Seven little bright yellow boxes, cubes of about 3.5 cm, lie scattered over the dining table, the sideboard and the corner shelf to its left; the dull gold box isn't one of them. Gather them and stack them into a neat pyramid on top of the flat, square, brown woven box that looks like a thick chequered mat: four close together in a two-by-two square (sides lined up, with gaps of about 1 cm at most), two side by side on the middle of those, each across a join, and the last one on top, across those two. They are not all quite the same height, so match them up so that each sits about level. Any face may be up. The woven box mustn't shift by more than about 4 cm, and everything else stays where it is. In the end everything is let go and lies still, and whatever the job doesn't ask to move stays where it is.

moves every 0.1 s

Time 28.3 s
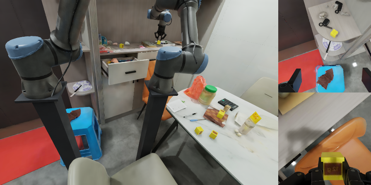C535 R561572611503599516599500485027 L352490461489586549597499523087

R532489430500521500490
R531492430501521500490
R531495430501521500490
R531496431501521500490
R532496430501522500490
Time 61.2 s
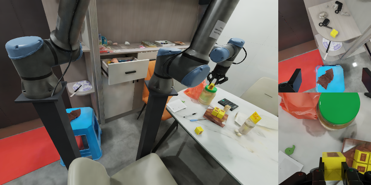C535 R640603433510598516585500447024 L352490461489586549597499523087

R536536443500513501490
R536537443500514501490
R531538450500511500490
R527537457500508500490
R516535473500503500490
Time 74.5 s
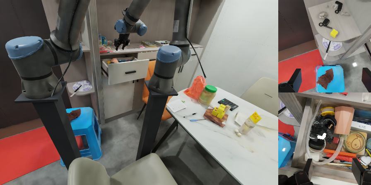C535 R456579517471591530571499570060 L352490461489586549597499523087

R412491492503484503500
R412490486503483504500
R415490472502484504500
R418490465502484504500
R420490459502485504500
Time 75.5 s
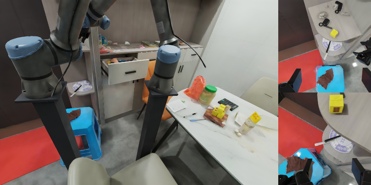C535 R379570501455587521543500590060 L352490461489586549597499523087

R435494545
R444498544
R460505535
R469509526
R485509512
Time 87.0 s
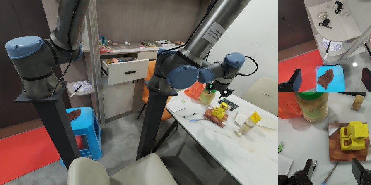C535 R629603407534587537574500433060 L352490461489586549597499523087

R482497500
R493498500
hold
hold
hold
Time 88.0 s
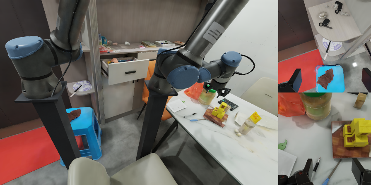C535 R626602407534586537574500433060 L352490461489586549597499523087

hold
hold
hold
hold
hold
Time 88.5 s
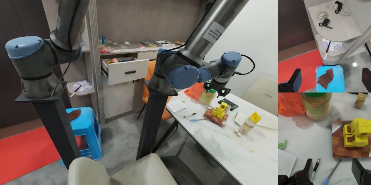C535 R626602407534586537574500433060 L352490461489586549597499523087

done
